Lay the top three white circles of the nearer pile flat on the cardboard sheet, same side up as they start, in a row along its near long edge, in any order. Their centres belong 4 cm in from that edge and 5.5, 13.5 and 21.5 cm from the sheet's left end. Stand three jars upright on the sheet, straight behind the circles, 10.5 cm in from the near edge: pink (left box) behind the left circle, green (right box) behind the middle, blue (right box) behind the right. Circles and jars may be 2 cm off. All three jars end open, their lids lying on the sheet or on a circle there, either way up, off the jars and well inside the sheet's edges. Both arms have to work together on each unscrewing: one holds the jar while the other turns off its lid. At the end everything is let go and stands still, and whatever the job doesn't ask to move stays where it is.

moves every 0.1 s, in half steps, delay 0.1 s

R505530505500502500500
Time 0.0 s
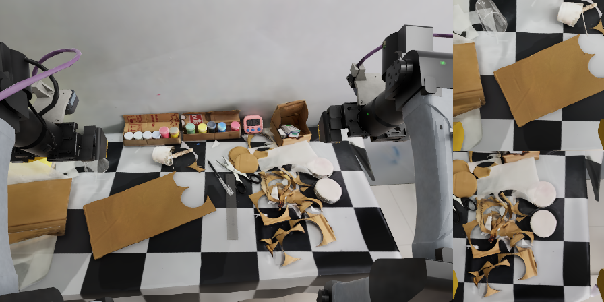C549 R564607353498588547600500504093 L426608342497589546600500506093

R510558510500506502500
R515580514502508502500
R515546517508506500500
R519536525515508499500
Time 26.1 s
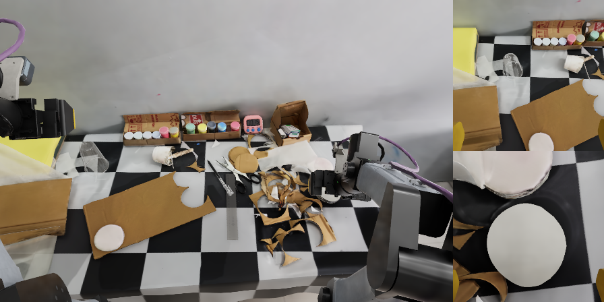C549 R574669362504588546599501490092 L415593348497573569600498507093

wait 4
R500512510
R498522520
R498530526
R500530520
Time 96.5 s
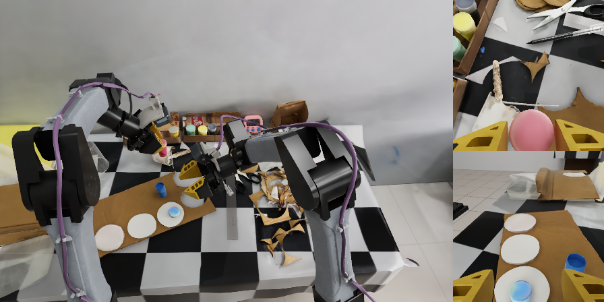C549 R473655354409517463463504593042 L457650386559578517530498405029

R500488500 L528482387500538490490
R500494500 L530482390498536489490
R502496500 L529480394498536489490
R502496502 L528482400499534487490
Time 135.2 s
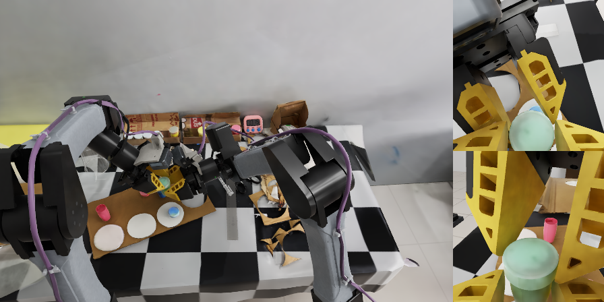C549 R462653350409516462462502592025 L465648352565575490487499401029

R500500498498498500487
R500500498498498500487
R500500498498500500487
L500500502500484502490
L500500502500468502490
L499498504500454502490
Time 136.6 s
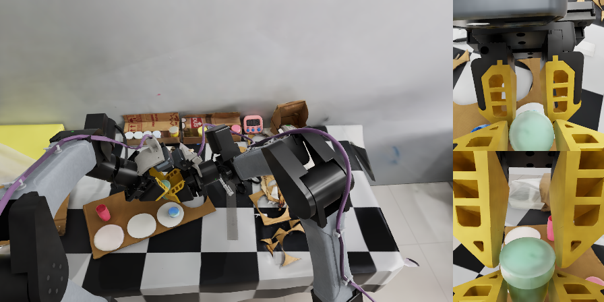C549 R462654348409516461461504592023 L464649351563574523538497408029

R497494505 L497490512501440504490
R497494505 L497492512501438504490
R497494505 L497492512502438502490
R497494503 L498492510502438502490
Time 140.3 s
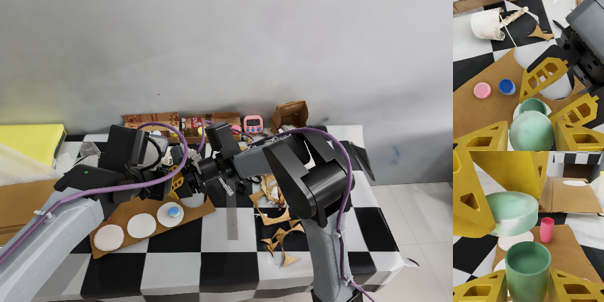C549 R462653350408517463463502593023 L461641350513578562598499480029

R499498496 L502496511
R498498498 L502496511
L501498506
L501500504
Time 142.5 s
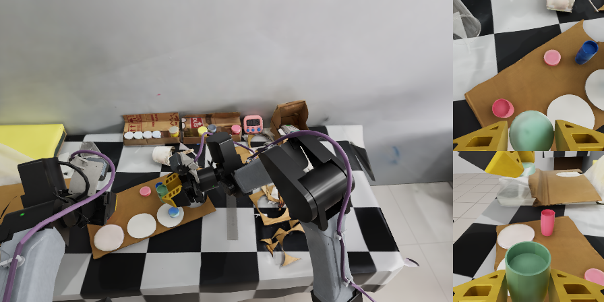C549 R461656347406518472473507596023 L428648339504575566599504490029

R479476502511548496490 L491584455496514489490
R476478505509556496490 L511592470498518489490
R478478508509562496490 L527596481498518489490
R477474513509566496490 L524584491502516490490
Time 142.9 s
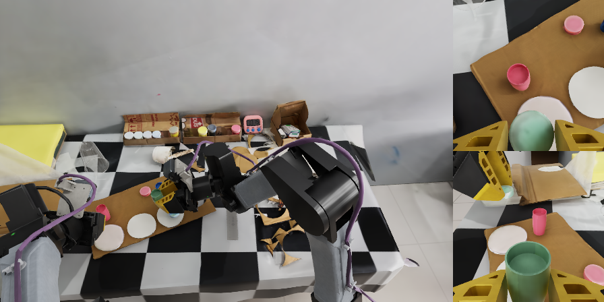C549 R457657344403523489490507599023 L421660332505577563599502490029

R479472520509568498490 L517564498506510493490
R485472523511570498490 L516556499506508493490
R489472524509572498490 L521546498506508491490
R493472525509572498490 L523542497504508491490
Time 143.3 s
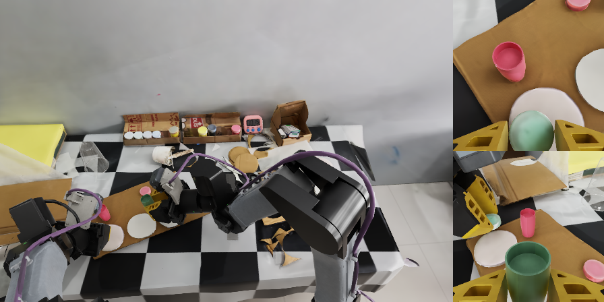C549 R452657341405529512515505599023 L421669332506577563599502487029

R495470525508574500490 L524538495504508491490
R500472527506574499490 L526534493502506490490
R505476526504576499490 L526532491501506488490
R507476526503576497490 L527530489501506488490
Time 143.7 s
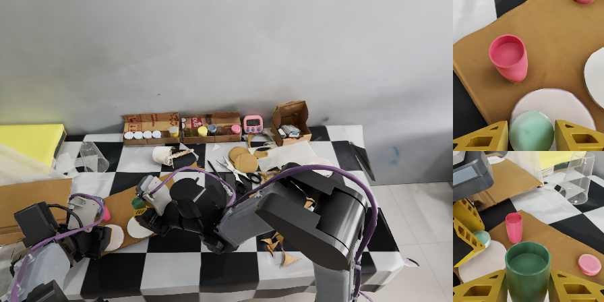C549 R447658339413533537540502592023 L421673333506576564599504487029

R504470528502576498490 L529528488499506487490
R500464529502576498490 L530524486499506487490
R504470528502572498490 L532520486499506487490
R511486525501568496490 L532520484499506487490
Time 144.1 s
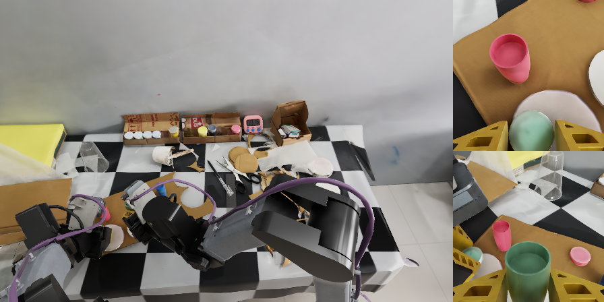C549 R443655338427534559563502578023 L420674334505576565599504487029

R517506524500560492490 L532522484497506485490
R520514521498558489490 L532522482497506485490
R517512516498556489490 L528518485497506487490
R514504511500554492490 L519510490498504491490
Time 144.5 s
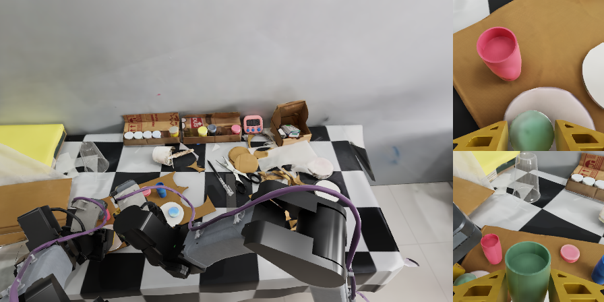C549 R441654339442536573579502561023 L422675333508576565599502485029

R518502510501542494490 L511506494499502494490
R526506512504532493490 L507504495
R532508515506524491490 L505504495
R526504514506518493490 L501502496
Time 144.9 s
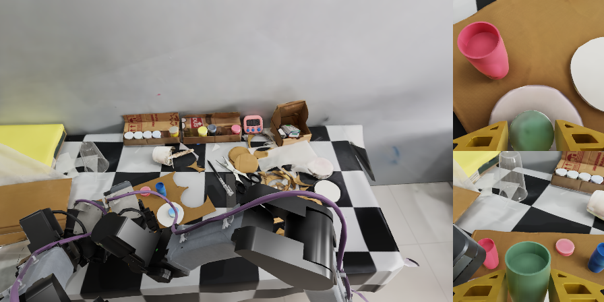C549 R440654338453538579587502550023 L424676332512575565599499484029

R518500510508514493490 L501502496
R516500510507514495490 L501502496
R514498509505512495490 L501502496
R509498506505508497490
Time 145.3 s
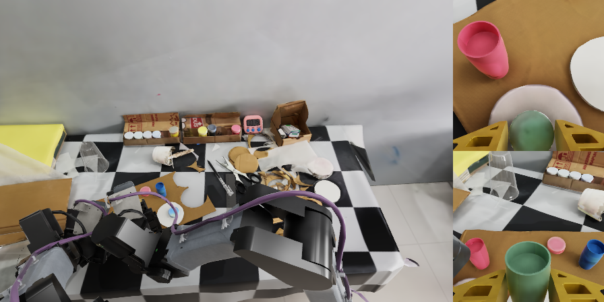C549 R442654339457538582589500546023 L424676332512575565599498484029

R505494503
R500494500
hold
hold
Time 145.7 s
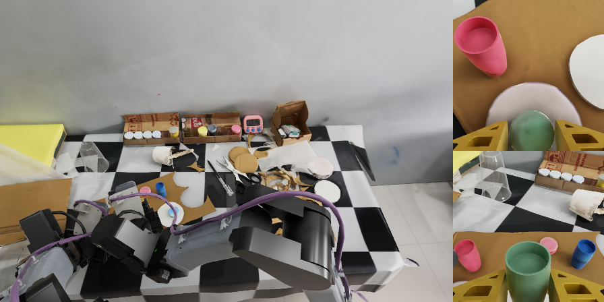C549 R443654340460537584590498543023 L424676331512576564599498484029

hold
hold
hold
L500500502500500502514
L500500502500500502509
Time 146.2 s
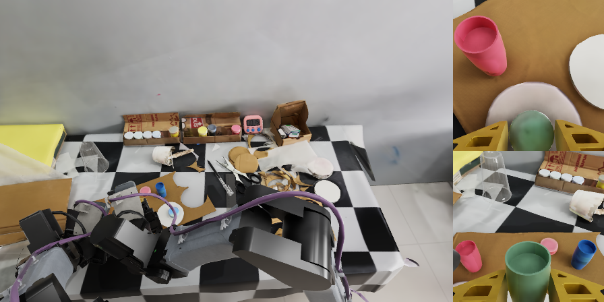C549 R443654340460537584590498543023 L424676331512576564599498484030

L500500502500500502506
hold
hold
hold
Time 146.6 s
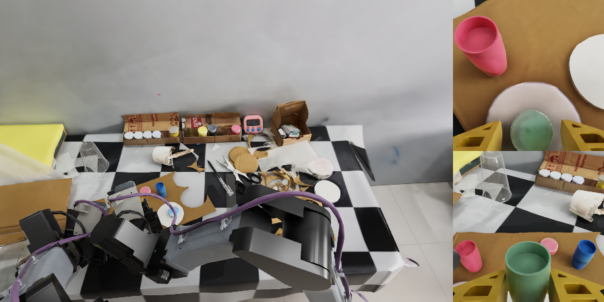C549 R443654340460537584590498543023 L424676331512576564599498484038

hold
L498488502
L498476502
L498452502
L495430503
R491512523 L492408507
R482524543 L498404502
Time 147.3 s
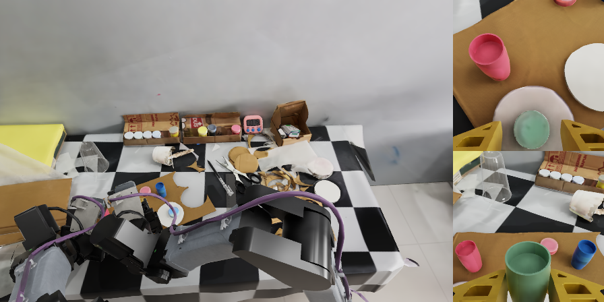C549 R443654340460537584590498544023 L424670332511575565599499484038

R479528549 L501424494
R482536557 L493430494493500496500
R479536559 L484430499491502494500
R475534552 L477428503493504496500
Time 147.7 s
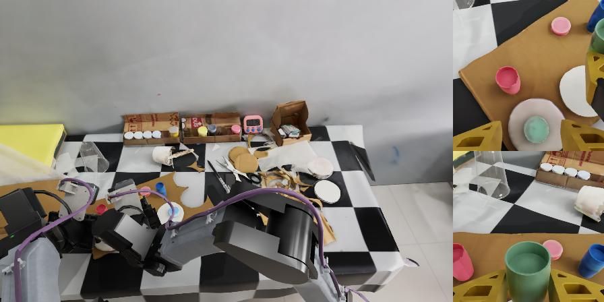C549 R440660346461538584590497543023 L423657333510575566599500484038

R479536542 L461432510495508497506
R483534533 L458442514495512495506
R485528530 L455446517495514495500
R488524526 L454446523497516495500
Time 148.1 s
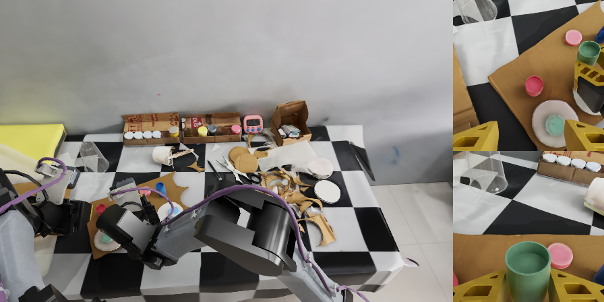C549 R438668351461539583590497544023 L414647335510577563599500484043

R491520523 L452444522499518496500
R494516519 L454448523499518494500
R495514515 L452448522499518494508
R497512516 L454448523499518494508
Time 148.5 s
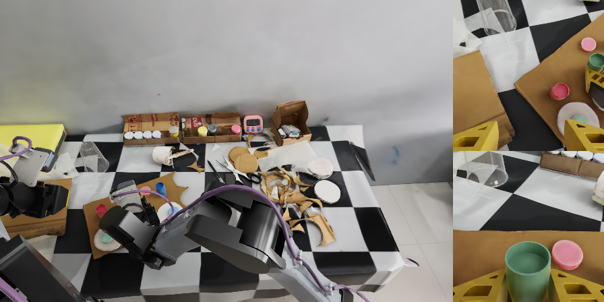C549 R436673353460538583590497544023 L404639340512579561598501479045

R497508516 L455450521499516494505
R499508516 L455452521498516491505
R499506516 L457454519498516491500
R499506514 L459458518496514489500
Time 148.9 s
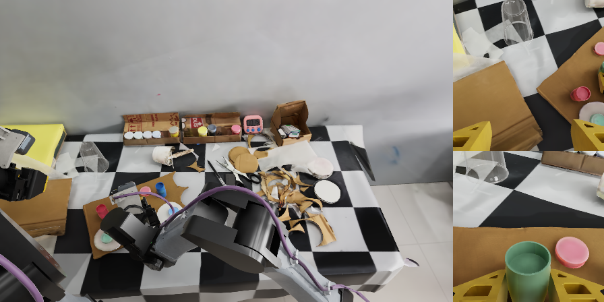C549 R436675354460538583590498544023 L393630345514579559596503473054

R501504515 L478472508498512489500
R501504513 L487478503499510487500
R503506513 L491482502497510487500
R504506511 L486478509499508487500
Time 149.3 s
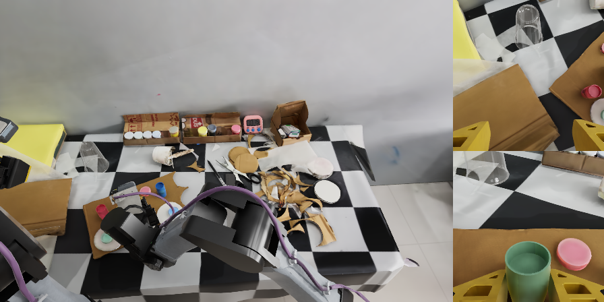C549 R435675354459537583590498544023 L386625347516580557595503469055

R504504511 L486482507499508487500
R504504509 L491488502499506487500
R503504507 L496490501499506487500
R502504502 L495492503501504488500
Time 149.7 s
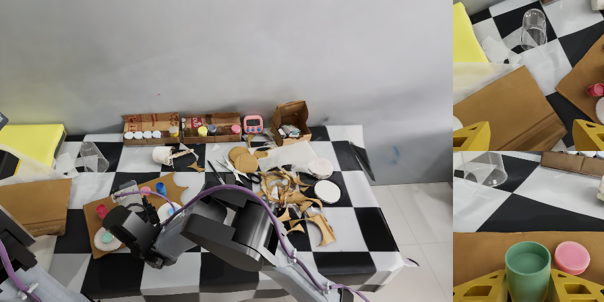C549 R436675355459537584590499544023 L383622349517581556594503466055

R500504500 L495492503501504488500
R500504498 L493494505501504488500
R500504498 L495494503501504488500
L500498502501504488500
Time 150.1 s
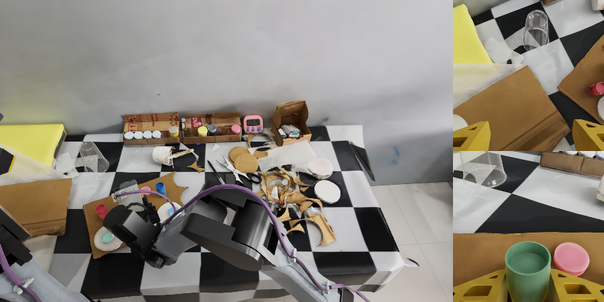C549 R436675356459537584590499544023 L380620350518581556594503465055

R500504498 L506500499501502488500
R500504498 L506502499501502488500
R500504498 L506502501501502488500
L506502501503502488500
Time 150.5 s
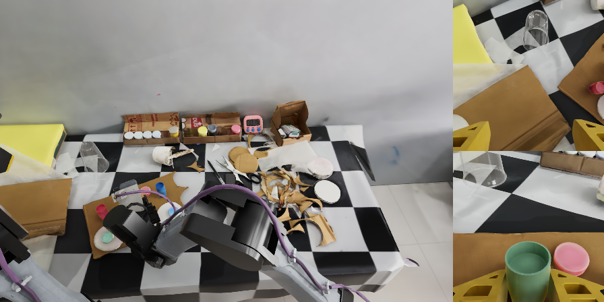C549 R436675356459537584590499544023 L380620350519581555593503464055

L504502501503502488500
L504502501502500490500
L502502500501500494500
hold
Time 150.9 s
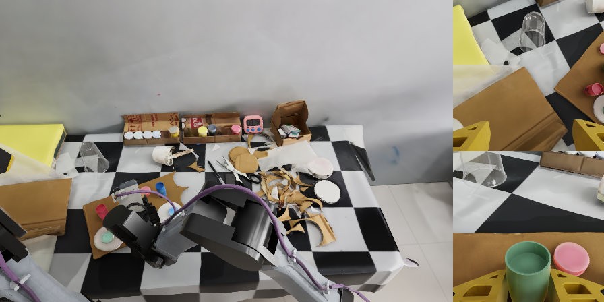C549 R436675356459537584590499544023 L381621350522580555593499464055

hold
hold
hold
hold
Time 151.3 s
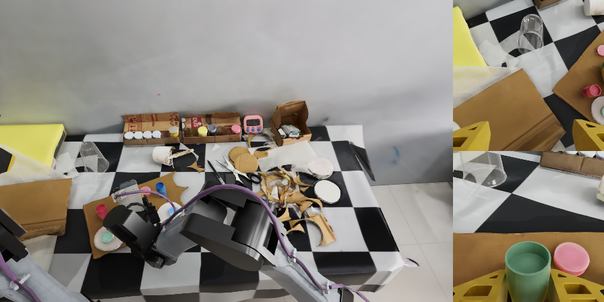C549 R436675356459537584590499544023 L381621350523580556593498464055

R500502498500502500522
R500502498500502500522
R500502500500502500516
R500492500
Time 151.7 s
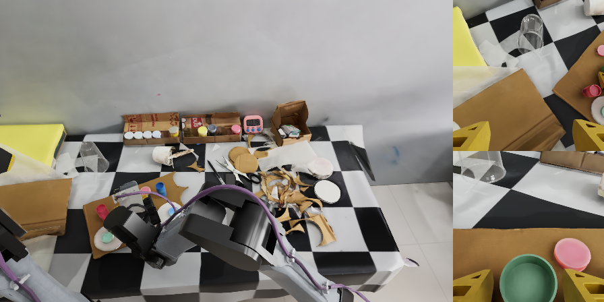C549 R436677355460538583590498544043 L381621350523580556593498464055

R500486502
R500486502
R500482502
R500476502
R501466494
R503458488
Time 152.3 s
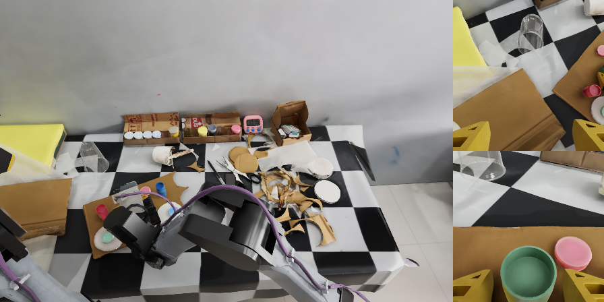C549 R436677355460538583590498544044 L381621350523580556593498464055

R509442475
R516424463503502505500
R523408450503502507500
R533410444
